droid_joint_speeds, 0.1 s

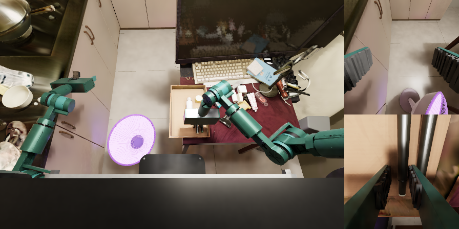R joints -80 97 70 -78 -2 90 37, 327 -130 25, -1 1 -100, 0 -100 -1, 24. L joints 79 89 -93 -79 12 42 -18, 559 452 113, 76 -1 -65, -1 -100 1, 80. Torso joints 33. Base. Camera 59 -2 842, 37 0 -93, 0 -100 0

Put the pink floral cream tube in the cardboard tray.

[0.00, -0.01, 0.00, -0.14, 0.01, 0.20, 0.01, 0.70, 0.00, 0.00, 0.00, 0.00, 0.00, 0.00, 0.00, 0.00, 0.000, 0.000, 0.000, 0.00]
